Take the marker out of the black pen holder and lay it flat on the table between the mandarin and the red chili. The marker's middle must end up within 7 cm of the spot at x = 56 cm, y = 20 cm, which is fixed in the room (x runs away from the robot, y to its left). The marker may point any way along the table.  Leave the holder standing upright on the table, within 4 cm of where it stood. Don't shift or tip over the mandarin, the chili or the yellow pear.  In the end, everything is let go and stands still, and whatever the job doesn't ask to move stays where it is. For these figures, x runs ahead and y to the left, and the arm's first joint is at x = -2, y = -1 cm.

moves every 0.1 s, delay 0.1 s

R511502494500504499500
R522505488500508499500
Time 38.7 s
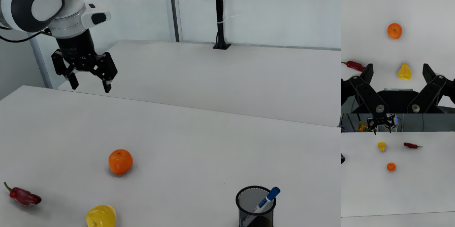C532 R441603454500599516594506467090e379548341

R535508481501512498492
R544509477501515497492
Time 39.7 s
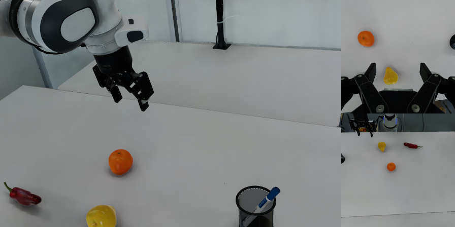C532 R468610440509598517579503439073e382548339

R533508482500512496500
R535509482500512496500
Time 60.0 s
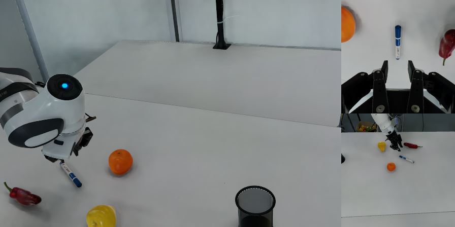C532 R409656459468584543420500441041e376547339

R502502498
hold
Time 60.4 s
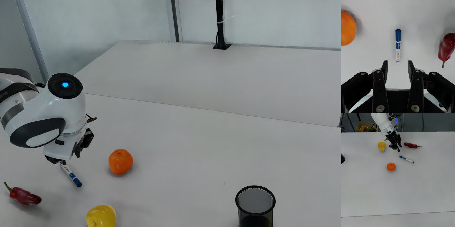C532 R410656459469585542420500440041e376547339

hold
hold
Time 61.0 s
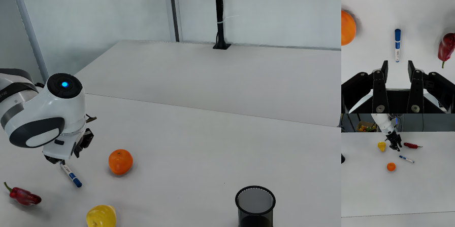C532 R409656459468585542420500440041e376547339

hold
hold
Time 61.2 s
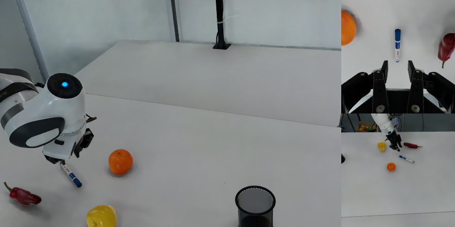C532 R409656459468585542420500440041e376547339

hold
hold
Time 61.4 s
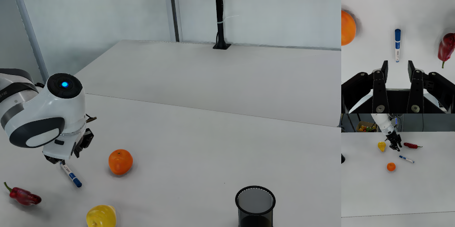C532 R409656459468585542420500440041e376547339

hold
hold
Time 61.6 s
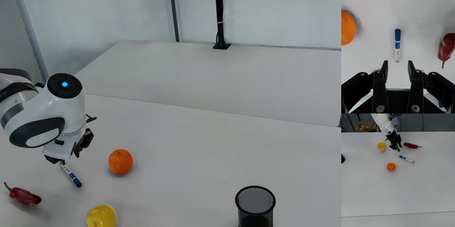C532 R409656459468585542420500440041e376547339

hold
hold
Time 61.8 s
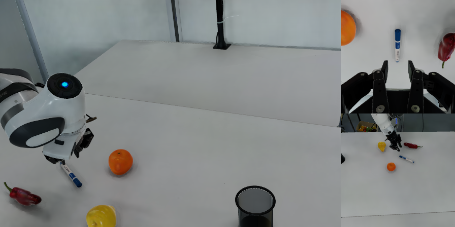C532 R409656459468585542420500440041e376547339

hold
hold
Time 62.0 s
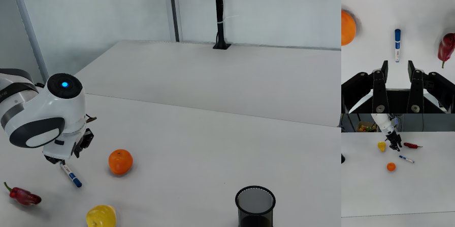C532 R409656459468585542420500440041e376547339

done
